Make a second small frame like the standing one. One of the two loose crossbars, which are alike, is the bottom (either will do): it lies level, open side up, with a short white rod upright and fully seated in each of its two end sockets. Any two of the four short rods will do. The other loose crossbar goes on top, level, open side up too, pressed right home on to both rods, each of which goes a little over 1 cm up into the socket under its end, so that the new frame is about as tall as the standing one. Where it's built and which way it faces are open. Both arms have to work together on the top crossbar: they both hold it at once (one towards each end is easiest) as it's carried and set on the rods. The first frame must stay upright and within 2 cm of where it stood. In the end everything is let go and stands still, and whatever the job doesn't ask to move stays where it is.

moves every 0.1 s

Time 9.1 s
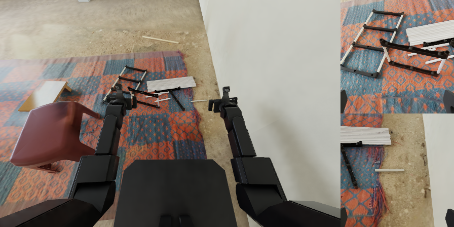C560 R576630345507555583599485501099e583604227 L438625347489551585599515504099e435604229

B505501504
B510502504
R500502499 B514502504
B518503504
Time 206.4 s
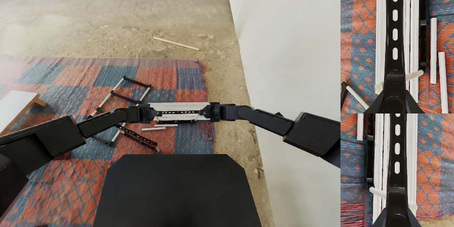C560 R545637328454576546498447585018e621563264 L477638326543576548502553415018e396570266

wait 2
B504499500
B508498500
B513498500
B517498500
B519498500
B520498500
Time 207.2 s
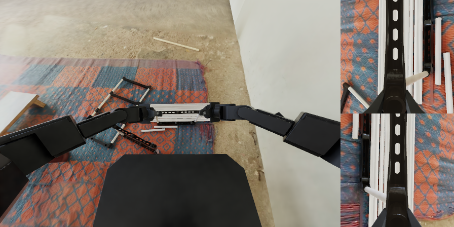C561 R546639332454576546498447585018e622565269 L478640331542576548502553415018e397571270

B515499500
B511499500
B506500500
hold
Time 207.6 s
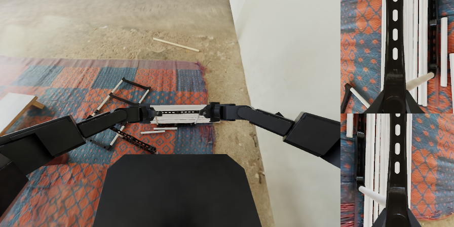C560 R547639332454576546498447585018e623565268 L479640330542576549502553415018e398571269

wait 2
B505502500
B505502500
R500502501 L499502501 B505502500
R499503503 L499503502
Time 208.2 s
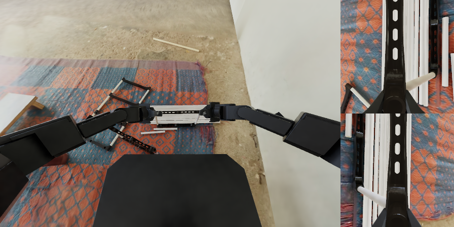C560 R547639333454576546498447585018e622565269 L478640331543576548502553415018e398571271

R499504503 L500504502
R499505503 L500506503
R500506502 L500506503
R501507502 L501507502
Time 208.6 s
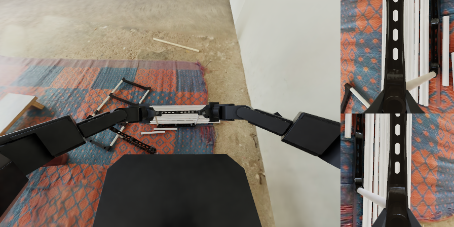C560 R546640333454576546498448585018e621565269 L478640332543576548502552415018e398571271

R501507502497500501490 L501508502497501500490
R501508502494500500490 L502509501494501500490
R502508502491501500490 L501509503491500501490
R502508501488501499490 L502510501488499501490
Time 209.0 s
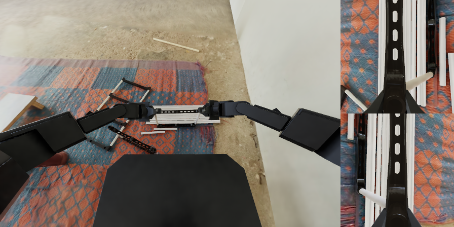C560 R546640334454579540498455589018e620565272 L478640333544580541502545411018e398570273

R502507501487501499490 L502510501487499501490
R502507503488501499490 L501510502488500501490
R501508501488501500490 L501511501488500501490
R502508500488501499490 L501512499487500502490
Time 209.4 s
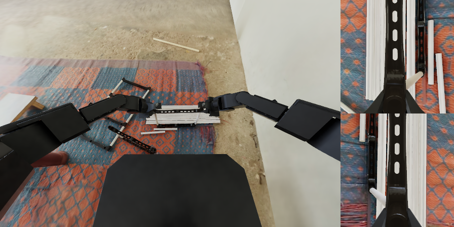C560 R546639335454585526498470595018e618563277 L478640333544585528502530405018e401567278

R502509498488501499490 L501512498487500502490
R501510498488500499490 L501513498487499502490
R501511497487500499490 L500513497487499501490
R500512496487500499490 L500514497487500501490
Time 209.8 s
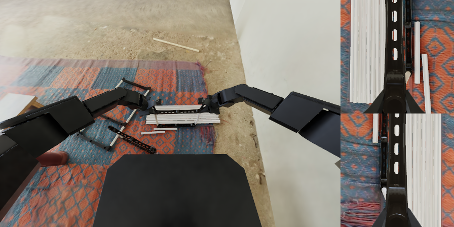C560 R546640335454588511498486599018e614561282 L478641333545589513502513401018e404566283

R500513496487500499490 L500515497487500502490
R502512497487500499490 L501516497486500502490
R502510498493500498490 L501513499492500502490
R501510498497501498490 L501512499497499502490
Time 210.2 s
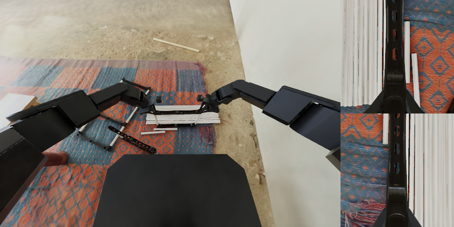C560 R546641335453589500498499600018e610561286 L478642333545590501502501400018e408565287

R500508495 L501510496
R500508495 L502510495
R500508495 L502510495
R501508495 L502510495
R501508495 L502510495
R500508495 L502510495
R500508495 L502510495
R500508495 L500509495
R500507495 L500509495
R500507495 L500509495
R500508495 L501509495
R500508493 L501510493
R500508492 L501510492
R500509491 L501510490
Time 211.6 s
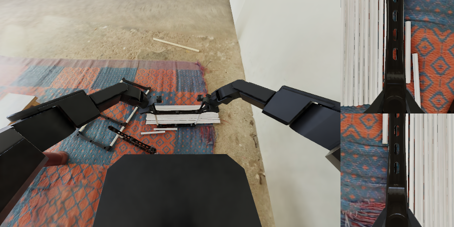C560 R546641335454589500499499600018e610561286 L478642334544590502502501400018e408565287

R499509489 L501511489
R499509489 L501511488
R499509488 L501511488
R500509488 L501511488
R500509488 L501511488
R499509488 L501511488
R499509488 L501511488
R499509488 L501511488
R499509488 L501511488
R500509488 L501511488
R500509488 L501511488
R499509488 L501511488
R499509488 L501511488
R499509488 L501511488
R499507489 L501509489
R500505490 L501507490
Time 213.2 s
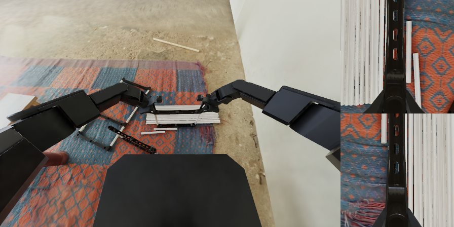C560 R546641335454589501499499600018e610561286 L478642334544590502503501400018e408565287

R500504492 L501505491
R500502493 L501503493
R500502494 L501503494
R500502495 L501503495
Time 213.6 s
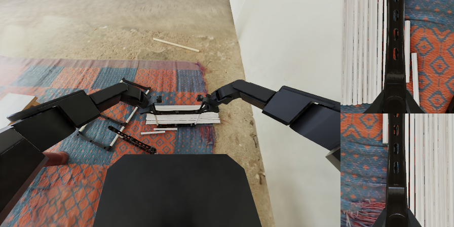C560 R546641335454589500499499600018e610561286 L478642333544590501503500400018e408565287

R500502495 L501503495
R500502495 L501503495
R501502495 L501503495
R500502495 L501503495
R500502495 L501503495
R500502495 L501503496
R500502495 L501503496
R500502495 L501503496
R500502495 L501503496
R499502496 L500503497
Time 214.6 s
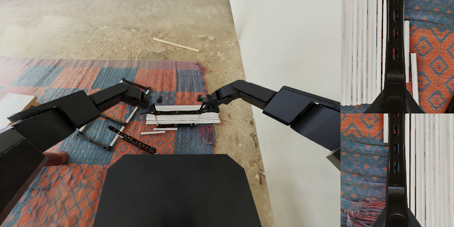C560 R546641334455589500499500600018e610561286 L478642333543590501503500400018e408565286

R499502497 L500503497
R499502497 L500503498
R498501498 L500503498
R498501498 L500503498
R499502497 L500503498
R499502498 L499503498
R499502497 L500503498
R498501498 L499502498
R498501498 L499503498
R499502498 L500502498
R499502498500499500540 L500502498500501500540
R498501498500499501540 L500502498500501500540
R498501498500499501539 L500501499500500500540
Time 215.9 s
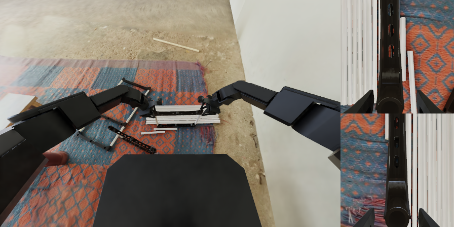C560 R548642334456590499499500600050e611560286 L477644330542591499501499400050e408566286

R493499501501499502518 L502496505501499499519
R492499501 L503493507501499498505
R492499500 L504493507
R492499500 L503493508
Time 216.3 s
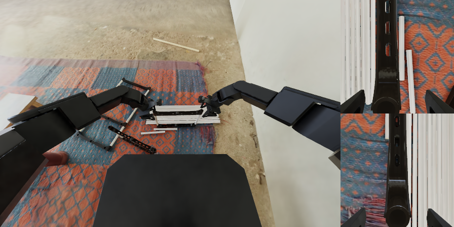C560 R548642333456590500499500600061e611560285 L477645330542591499501499400061e408566286

R492499500 L503493508
R492483502 L503479509
R492469504 L503464511
R493454501501499503500 L502450508503501498500
R493446502503499503500 L505439508505501497500
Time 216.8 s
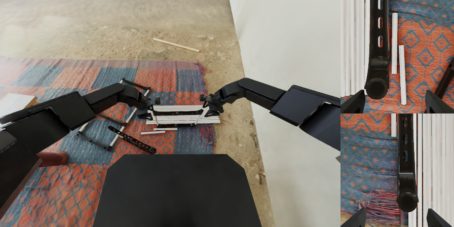C560 R550635331458591497500504600061e615557283 L475637327540592495503494400061e404563284

R495442491504498503500 L505434498507502496500
R498444479503498503500 L503435486506502496500
R495463483503497503500 L504455489505503496500
R491480496503497503500 L508474501505503497500
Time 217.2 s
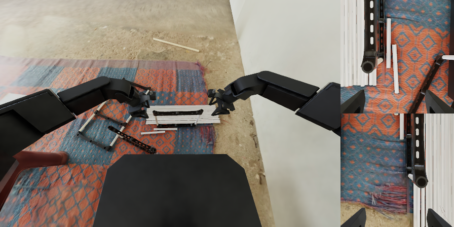C560 R553620324458591497500503600061e624550278 L472622321540591497502496400061e395557279

R486490504502498504500 L511485509504501497500
R489492506502499503500 L511485509503501497500
R489492506502499503500 L511485509503501497500
R489492506502499503500 L511485509504501497500
R490492506502499502500 L511485509504501497500
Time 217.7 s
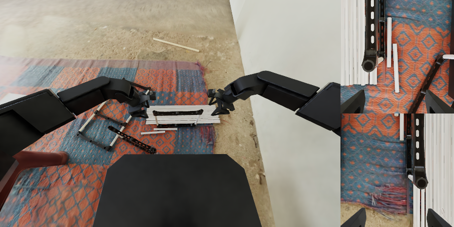C560 R553620324458590498499503600061e624550278 L472622322540592497503496400061e395557279

R490492506502499502500 L512485509503501497500
R489492506502499503500 L511486509503501497500
R489492506502499503500 L511486509503501497500
R489492506502499503500 L511486509503501497500
R490492506502499503500 L511486509504501497500
R489492506502499503500 L511486510504501497500
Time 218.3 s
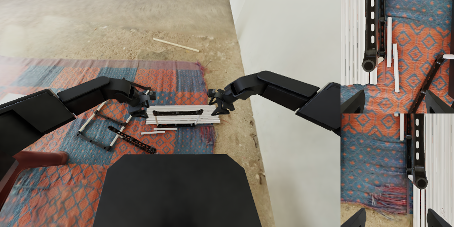C560 R553620324457590498500502600061e624550278 L472622322540592497503496400061e395557279

R490492506502499502500 L512485509503501496500
R500500500500500500500 L500500500500500500500 B500500500
L500500500
R497498501 L503497502
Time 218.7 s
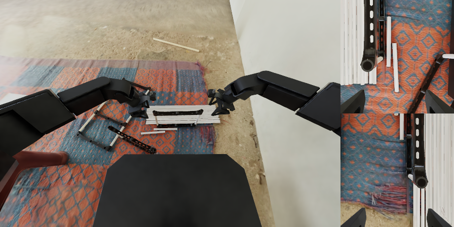C560 R553620324458591498500502600061e624550278 L472623321539592497503496400061e395557279

R496496502 L504495503
R495496502 L503494504
R496497502 L503494504
R497497502 L504494504
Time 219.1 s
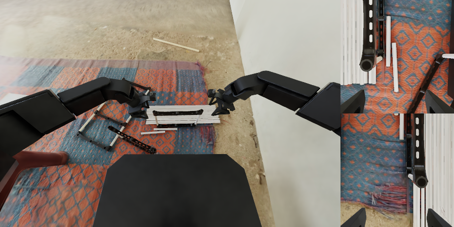C560 R553620324458591498500502600061e624550278 L472623321539592497503495400061e395557279

R497497502 L504494504
R497497502 L504494504
R497497502 L504494504
R496497502 L504494504
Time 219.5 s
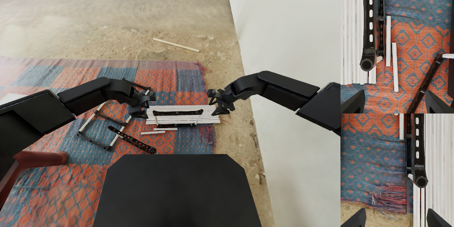C560 R553620324458591498500502600061e624550278 L472623321539592497503496400061e395557279

R497499502 L504494504
R498499501 L503495504
R497499501 L503496503
R497499501 L503497502
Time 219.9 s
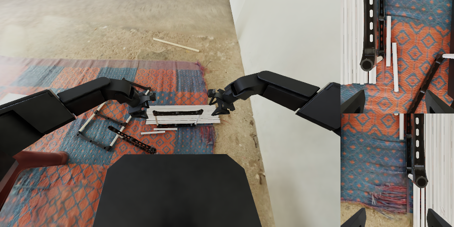C560 R553620324458591498500502600061e624550278 L472623321539592497503496400061e395557279

R497499501 L503497502
done
